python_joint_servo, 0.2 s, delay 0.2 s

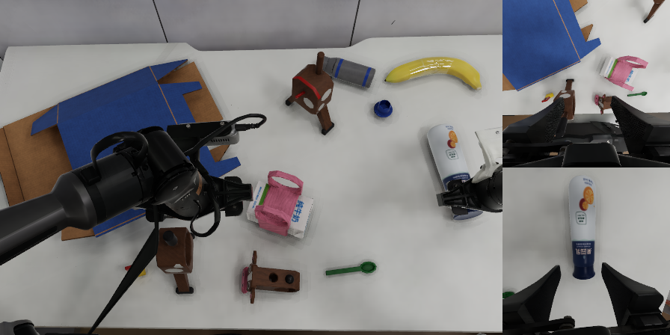R joints -14 91 -34 16 22 -36, 271 -347 71, 26 5 -96, 16 -99 -1, 69. L joints -49 89 -62 6 59 -55, 218 90 178, 13 -6 -99, 5 -100 6, 83. Camera -11 -21 851, 40 5 -92, 1 -100 -5
right.servo_j([-0.245, 1.587, -0.589, 0.279, 0.380, -0.631])
right.gripper.move(0.069)
left.servo_j([-0.849, 1.551, -1.076, 0.113, 1.033, -0.952])
left.gripper.move(0.083)

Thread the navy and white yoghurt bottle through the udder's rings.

right.servo_j([-0.267, 1.605, -0.576, 0.293, 0.355, -0.652])
right.gripper.move(0.068)
left.servo_j([-0.956, 1.691, -1.165, 0.166, 0.989, -0.917])
left.gripper.move(0.082)
